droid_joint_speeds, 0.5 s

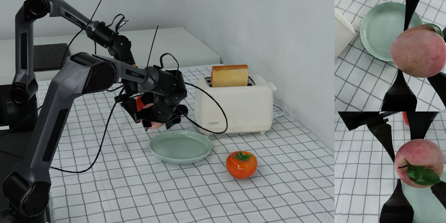R joints 26 119 -89 47 55 -89, 358 27 85, -3 64 -77, 100 4 -1, 55. L joints -19 98 -61 -35 39 68, 338 99 83, 21 -44 -87, -89 -45 1, 47. Camera 57 -1194 679, 24 88 -40, 96 -26 0

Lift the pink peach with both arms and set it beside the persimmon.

[-0.48, -0.10, 0.19, 0.04, 0.14, -0.32, 0.46, -0.35, 0.48, -0.73, 0.23, 0.12, -0.40, 0.53]
